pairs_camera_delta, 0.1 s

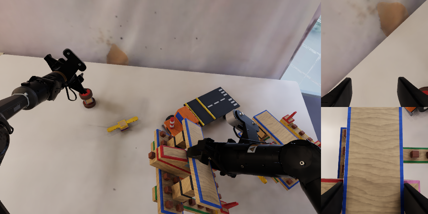R 99 119 509, -59 16 79, 76 44 48, 63. L -319 -137 790, 0 -39 92, 65 70 29, 52. Camera 733, 0 -61 -79

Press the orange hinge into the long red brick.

R: position x=+3 y=-3 z=-12 rotation rx=+4.0 ry=-7.4 rz=+7.5 grip=-41 | L: position x=+47 y=-5 z=-22 rotation rx=+5.7 ry=+7.6 rz=+4.6 grip=-1
